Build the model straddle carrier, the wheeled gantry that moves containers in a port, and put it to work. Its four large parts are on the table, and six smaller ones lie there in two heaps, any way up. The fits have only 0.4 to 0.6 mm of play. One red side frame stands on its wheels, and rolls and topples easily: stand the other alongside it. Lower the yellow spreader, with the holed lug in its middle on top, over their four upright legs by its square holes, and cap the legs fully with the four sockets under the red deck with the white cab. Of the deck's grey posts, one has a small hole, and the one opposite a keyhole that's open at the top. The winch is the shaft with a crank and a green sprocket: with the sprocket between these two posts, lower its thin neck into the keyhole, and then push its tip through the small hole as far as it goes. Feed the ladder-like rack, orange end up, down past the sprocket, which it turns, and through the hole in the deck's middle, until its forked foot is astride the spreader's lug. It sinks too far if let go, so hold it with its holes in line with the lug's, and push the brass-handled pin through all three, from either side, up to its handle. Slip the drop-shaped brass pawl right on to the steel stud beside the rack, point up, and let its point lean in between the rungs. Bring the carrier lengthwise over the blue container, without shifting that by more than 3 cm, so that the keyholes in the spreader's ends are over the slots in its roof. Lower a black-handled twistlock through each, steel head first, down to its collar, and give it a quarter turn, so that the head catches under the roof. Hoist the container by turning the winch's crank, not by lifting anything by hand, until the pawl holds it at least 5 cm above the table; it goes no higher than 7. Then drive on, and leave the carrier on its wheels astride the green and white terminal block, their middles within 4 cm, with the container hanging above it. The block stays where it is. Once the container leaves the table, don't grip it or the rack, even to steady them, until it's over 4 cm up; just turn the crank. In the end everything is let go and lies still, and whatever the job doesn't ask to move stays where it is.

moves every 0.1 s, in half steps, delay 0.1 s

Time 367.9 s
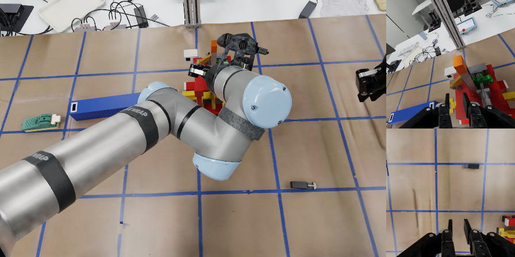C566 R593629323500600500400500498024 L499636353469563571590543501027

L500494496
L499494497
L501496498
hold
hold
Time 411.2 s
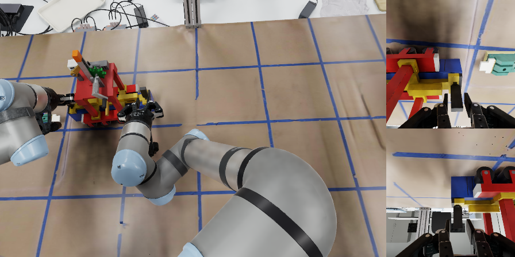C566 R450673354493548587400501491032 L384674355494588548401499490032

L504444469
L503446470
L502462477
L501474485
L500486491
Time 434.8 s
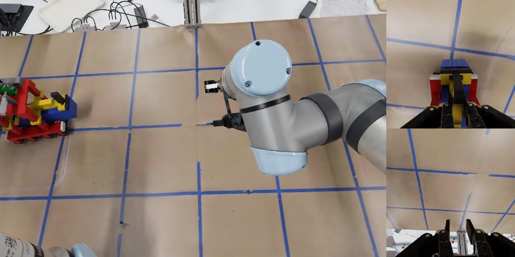C566 R515638340496587549400501491032 L329667342519598503484500599019

L500500500501500498514
L498486499500500500514
L496472498
L490450498
L486428496
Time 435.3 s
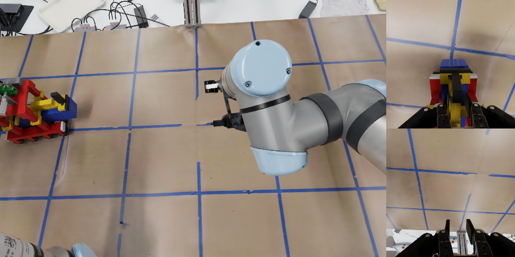C566 R515638340496587549400501491032 L329665342520598503484500599033

L464402492
L445382490
L429378486
L419378484
L427398486
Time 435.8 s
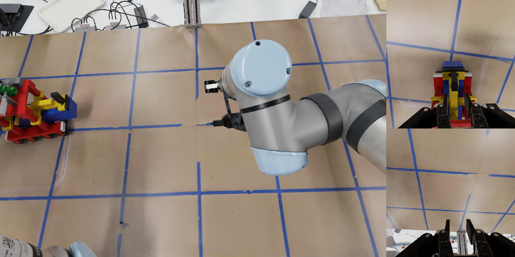C566 R515638340496587549400501491032 L322650341520598503484500599033

L437416488
L458446491
L474468494
L485484495
L493492497
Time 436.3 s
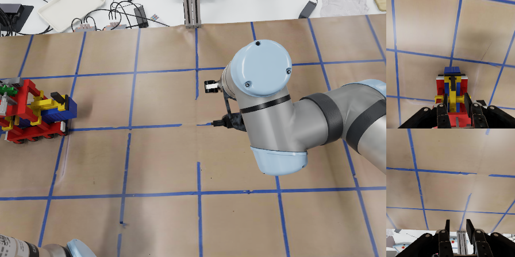C566 R515638340496587549400501491032 L315640340520598504484500599033

L496498498
hold
hold
hold
hold
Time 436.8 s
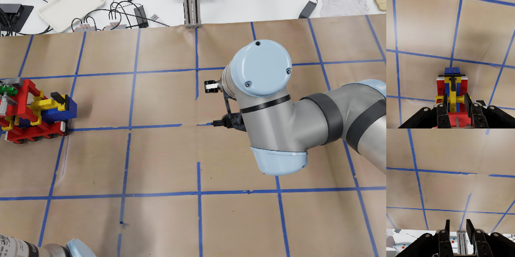C566 R515638340496587549400501491032 L314640339519598503484500599033

hold
hold
hold
hold
hold
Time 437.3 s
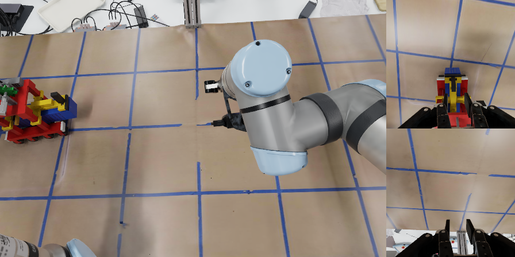C566 R515638340496587549400501491032 L314640339519598503484500599033

hold
hold
hold
hold
hold
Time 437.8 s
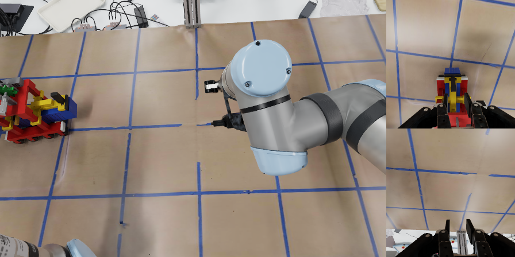C566 R515638340496587549400501491032 L314640339519598503484500599033

done
